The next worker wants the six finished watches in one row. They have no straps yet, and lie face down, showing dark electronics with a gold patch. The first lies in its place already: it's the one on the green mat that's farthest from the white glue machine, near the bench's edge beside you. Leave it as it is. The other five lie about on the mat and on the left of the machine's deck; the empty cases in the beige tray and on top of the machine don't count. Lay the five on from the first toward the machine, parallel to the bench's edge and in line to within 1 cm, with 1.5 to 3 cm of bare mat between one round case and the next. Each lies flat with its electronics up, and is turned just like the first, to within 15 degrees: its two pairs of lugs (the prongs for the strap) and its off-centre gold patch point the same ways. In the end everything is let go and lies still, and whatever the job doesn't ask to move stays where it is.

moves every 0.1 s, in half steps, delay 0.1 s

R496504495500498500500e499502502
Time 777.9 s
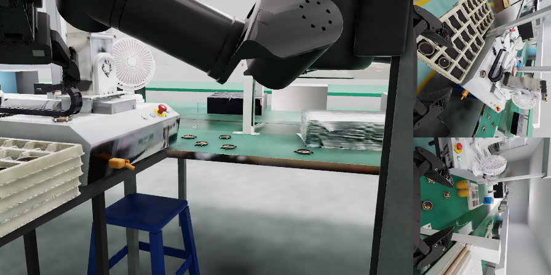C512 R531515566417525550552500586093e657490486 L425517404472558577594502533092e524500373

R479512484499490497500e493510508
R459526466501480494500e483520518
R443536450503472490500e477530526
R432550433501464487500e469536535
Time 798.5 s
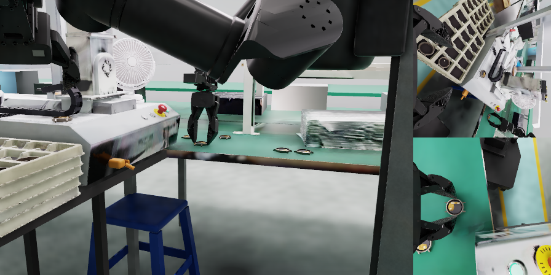C512 R494572546491598481410500543045e558444563 L425517404472558577594502533092e524500373

R500500500500500500487
R500482500
R500464500
R496454503
R497456501
R497474501
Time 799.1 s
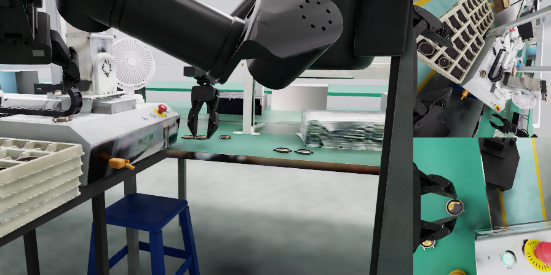C512 R494565546491598481410500543045e559440564 L425517404472558577594502533092e524500373

R497490501
Re507506504
Re507506504
R502502496
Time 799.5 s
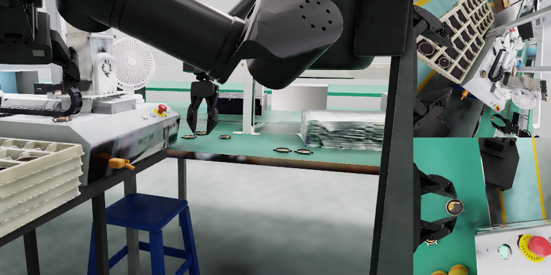C512 R493563546491598481410500543045e560439564 L425517404472558577594502533092e524500373

hold
hold
hold
hold
hold
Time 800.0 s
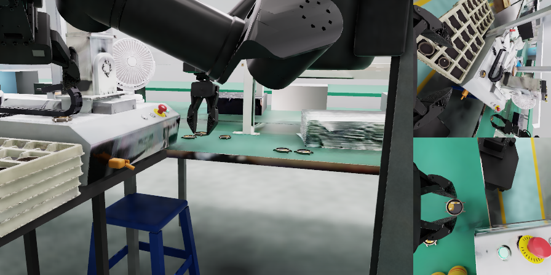C512 R494564546491598481410500543045e560439564 L425517404472558577594502533092e524500373

hold
R502500496e504498502
R506500485495504504490e508496507
R511502472489512508490e517490511
R518500467485518510490e522486514
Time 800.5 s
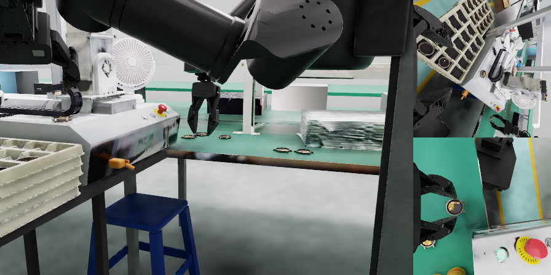C512 R495564542487597477412499547045e562438566 L425517404472558577594502533092e524500373

R521498461484524512490e529482518
R528494461484532512490e532480520
R532490463484538512490e539480521
R539488471485544510490e540480522
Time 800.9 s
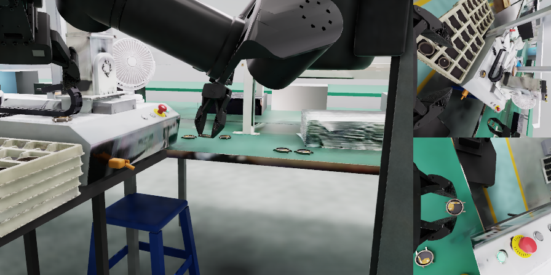C512 R499563534472591471425498567045e568435569 L425517404472558577594502533092e524500373

R544486483487550507490e541480520
R550488496490552501490e542480519
R554490505494552499490e541482516
R560492510497550496490e540484515
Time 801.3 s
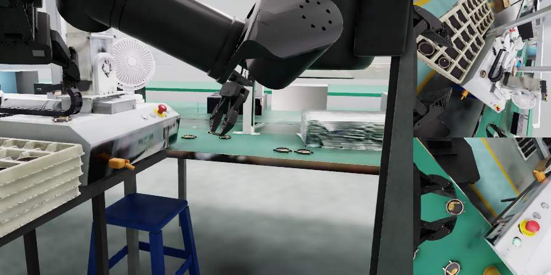C512 R508560532459588478456502590045e577432573 L425517404472558577594502533092e524500373

R561494513499546493490e534486512
R556496515500538491490e529488509
R543496512499528493490e522490505
R527496508500518496490e514494503
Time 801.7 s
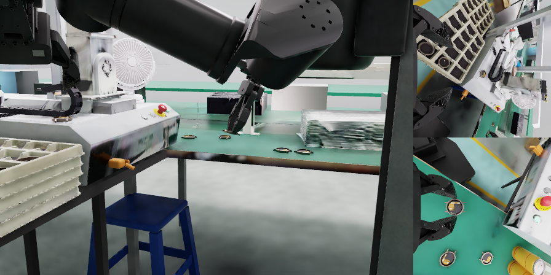C512 R519560534459591489484504599045e582430575 L425517404472558577594502533092e524500373

R511498506501506498490e506498501
hold
hold
R500498504
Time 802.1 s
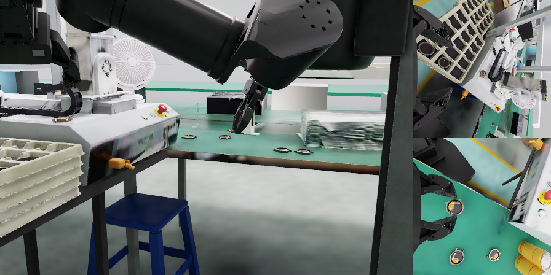C512 R521559535459591491486504599045e584429576 L425517404472558577594502533092e524500373

R498498504
hold
R498500495500506500490e500506500
R493500480495524502490e499518502
R496502461489546503490e501536503
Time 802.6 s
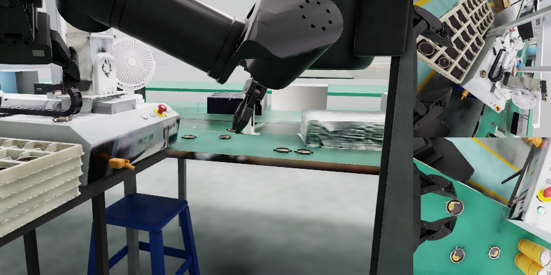C512 R519559534458590494495505600045e584432576 L425517404472558577594502533092e524500373

R517510461489562496490e504550505
R550520468488570484490e507556504
R578524479490572476490e511556501
R601526483494566469490e512554500
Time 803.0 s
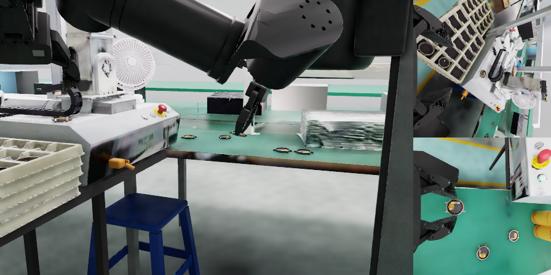C512 R527562531466594509545508589045e585440576 L425517404472558577594502533092e524500373

R601524483497552469490e510544499
R569514483496530477490e505528498
R529504489499512490490e503512499
R504500497
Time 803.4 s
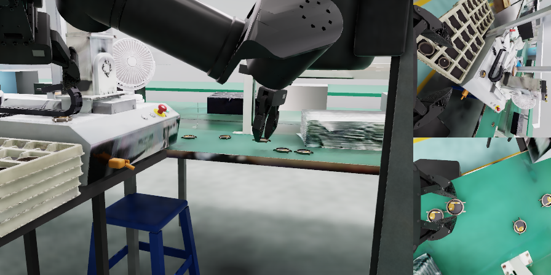C512 R542565529485598514567499574045e586447576 L425517404472558577594502533092e524500373

hold
hold
hold
R501514498e498510499
R503542499e490526492
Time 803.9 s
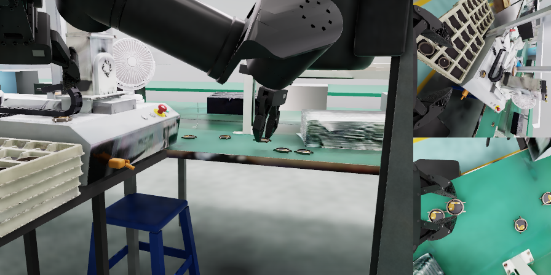C512 R542566529485598514567500574045e586448576 L425517404472558577594502533092e524500373

R504550500e489530491
R507530499e494516494
R503508499
hold
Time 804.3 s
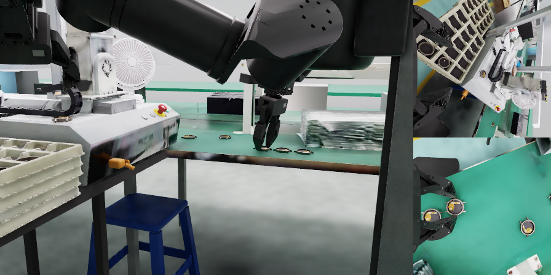C512 R542572528485598514567500574045e584452575 L425517404472558577594502533092e524500373

hold
hold
R500500500499498502516
R500500500500498500516
R501500503500500500513
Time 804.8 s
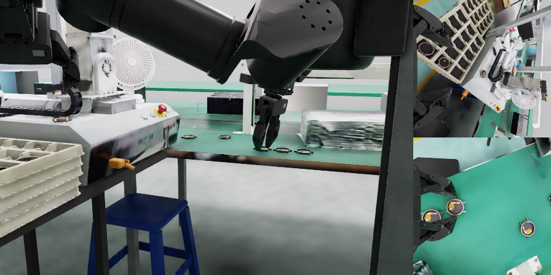C512 R542572528485598514567500575055e584452575 L425517404472558577594502533092e524500373

R499500502500500500505
hold
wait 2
R500482500
R500464500
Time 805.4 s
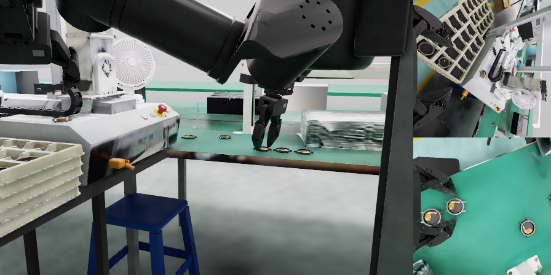C512 R542571529485598514567500575059e585451575 L425517404472558577594502533092e524500373

R499458497
R498458499
R499474497
R498490499
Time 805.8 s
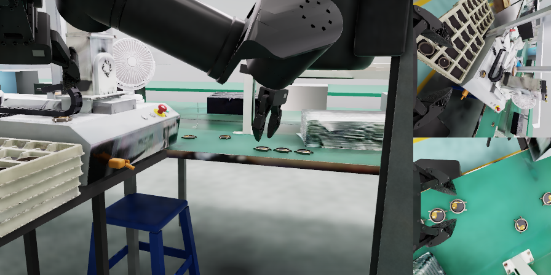C512 R542564529484598514567500575059e587447576 L425517404472558577594502533092e524500373

hold
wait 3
R491504511503498499500e492496498
R461512542509494496500e470486493
R419512576515492494500e444472485
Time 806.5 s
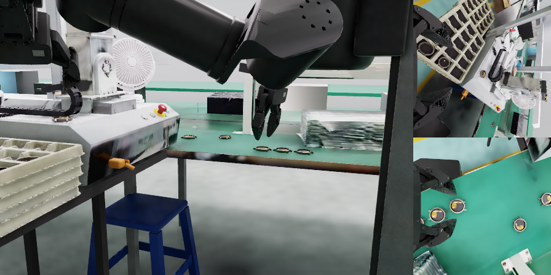C512 R541565532487598516565496576059e583444575 L425517404472558577594502533092e524500373

R382496595515494497500e430462478
R367478589514496499500e430458473
R374466567511498501500e439464473
R414472537e460476481
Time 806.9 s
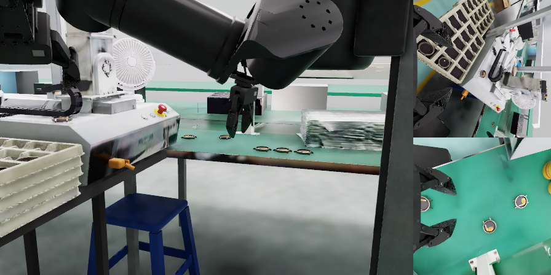C512 R518563547490597524562487578059e573438572 L425517404472558577594502533092e524500373

R461486517e484488491
R491498504
hold
hold
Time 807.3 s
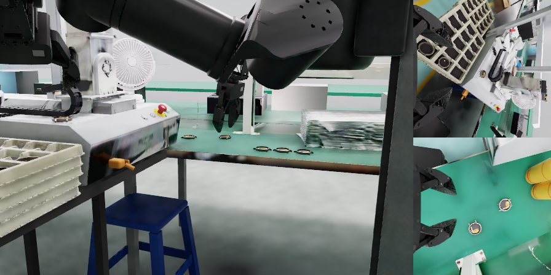C512 R513561549489596525562488578059e569436570 L425517404472558577594502533092e524500373

hold
R494502503e496502498
R482506515500502500500e493506496
R464512533500504500500e486510492
R450518545500506500500e479516488
R438516555499508502500e476520485
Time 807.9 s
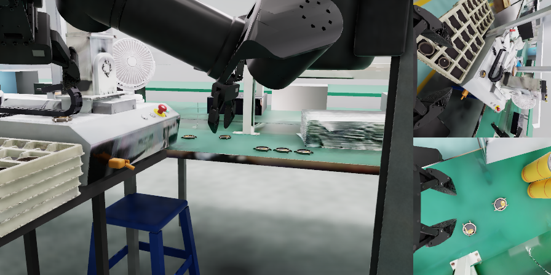C512 R507563555490596524563487576059e566438568 L425517404472558577594502533092e524500373

R431514558496508503500e475522484
R428510561494510503500e472522480
R430504557493512505500e472524480
R434498550493512508500e477524480
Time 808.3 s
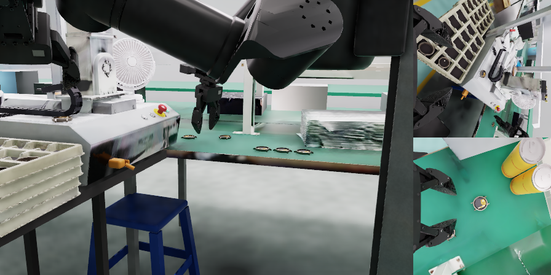C512 R493565567489597520568492573059e561442565 L425517404472558577594502533092e524500373

R441496541492510507500e478522481
R453494531493508505500e480520482
R463492525495508504500e486514488
R480496512496504503500e491510491
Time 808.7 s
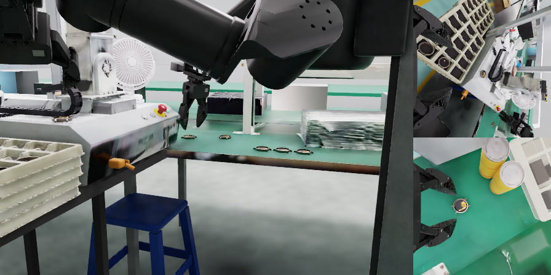C512 R483563574487598516573499569059e557445562 L425517404472558577594502533092e524500373

R492500502e497504496
hold
R499504497
hold
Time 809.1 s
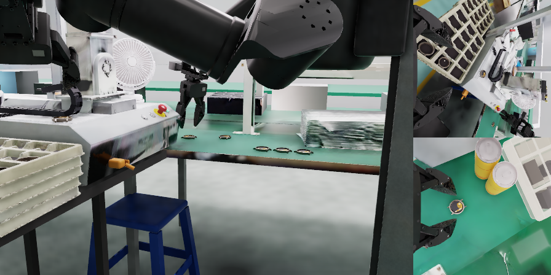C512 R482563574486598516573499568059e556446561 L425517404472558577594502533092e524500373

hold
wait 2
L494498511498504499500e490496497
L482496540492514498500e465486490
L470494575485526499500e434472482
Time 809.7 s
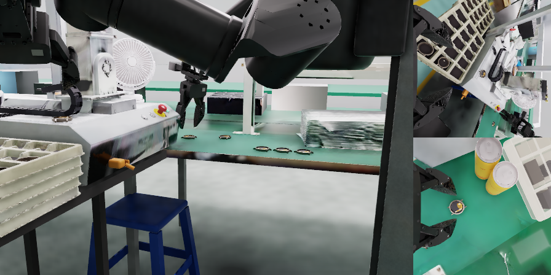C512 R482564574486598515573500568059e556446561 L423517407476560576596502529092e519497371

L467494598476536498500e411458476
L473504599465538497500e399442476
L481512585459538496500e397430480
L489522562455534496500e403424485
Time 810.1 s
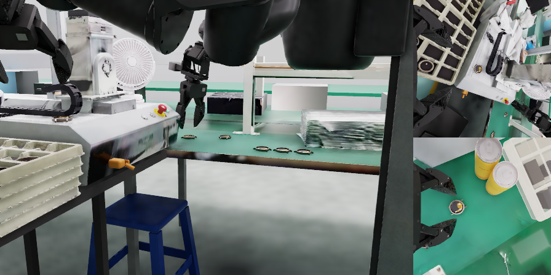C512 R482564574486598515573500568059e556446561 L418517425496576565600503503092e503488367

L491526534456526496500e419426490
L495524513464520499500e439438494
L496516503478512499500e464460499
L498506499489504499500e484484500
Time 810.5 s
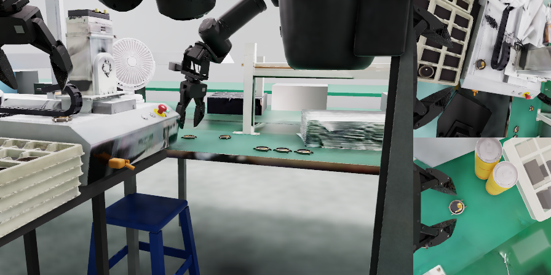C512 R482564574486598515573500568059e556446561 L417521430505589544599500488092e490476366

hold
hold
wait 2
L500502504e499502502
L500506516e493502508
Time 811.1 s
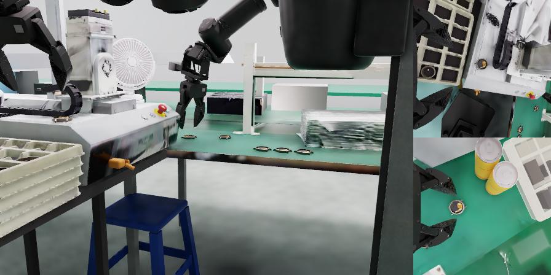C512 R482564574486598515573500568059e556446561 L416522430505590543599500488092e488475366

L501510535499498497500e484504516
L504512550497498496500e475502525
L505512562497500496500e467500530
L505514566495500497500e463496534
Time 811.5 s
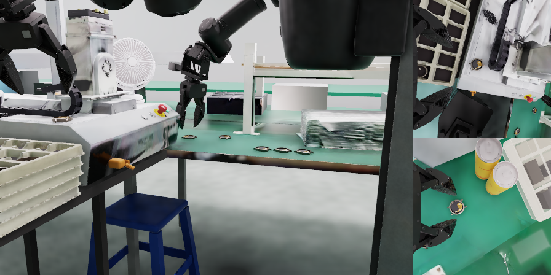C512 R482564574486598515573500568059e556446561 L417524439507591542599497490092e484475370

L504514564492498498500e461492538
L504512559489498499500e461490538
L503510552486498501500e461486538
L501508544485496503500e463482534
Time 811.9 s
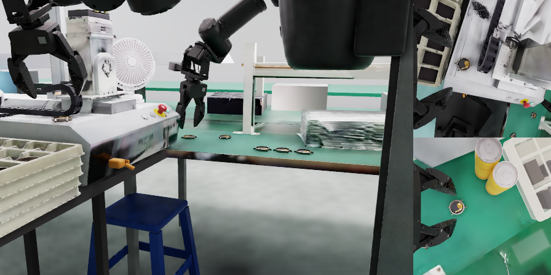C512 R482564574486598515573500568059e556446561 L417527450507593535600495494092e477473377

L498506533485494506500e467478532
L496504520485494506500e472478526
L496502511485496506500e476480523
L493500505487496507500e480482519
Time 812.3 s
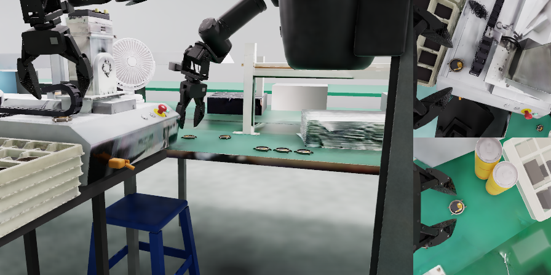C512 R482564574486598515573500568059e556446561 L417528454502597525600498500092e471470383

L494498503491496504500e486486513
L496498503495498504500e492490507
Le496496503
hold
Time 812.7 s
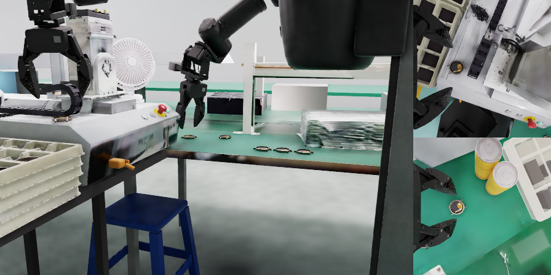C512 R482564574486598515573500568059e556446561 L416528454500598521600500502092e469468385

hold
hold
hold
L500506500500500500467
L500514500500500500467
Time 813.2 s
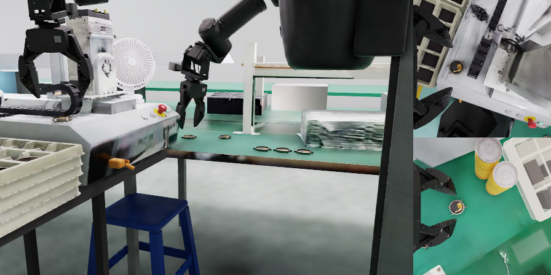C512 R482564574486598515573500568059e556446561 L416528454499598521600501501088e469468385

L500518500499500497472
L502518501499500497488
L502514501
L502512501
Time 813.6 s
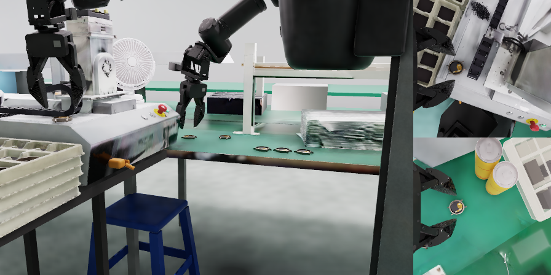C512 R482564574486598515573500568059e556446561 L416531454500598520600500502060e469469385

L500512500
L501512503
L501512503
L502512501
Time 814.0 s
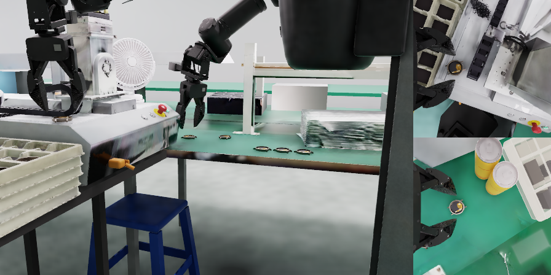C512 R482564574486598515573500568059e556446561 L416533454500598520600500502060e469470385

L500512500
L502512501
L502512501
L502508501
